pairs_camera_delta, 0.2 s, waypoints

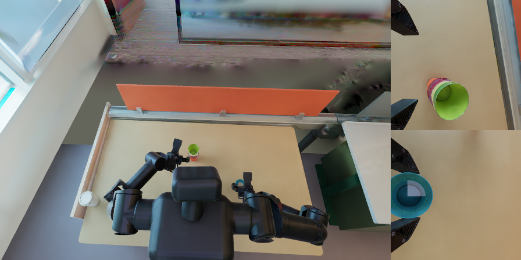R 297 362 1356, 3 -1 100, 100 4 -3, 76. L -102 177 1406, 15 0 99, 96 24 -14, 103. Camera 1481, -1 -49 -87

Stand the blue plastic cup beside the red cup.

R: position x=-1 y=-15 z=-24 rotation rx=+0.3 ry=-0.2 rz=-0.3 grip=-13
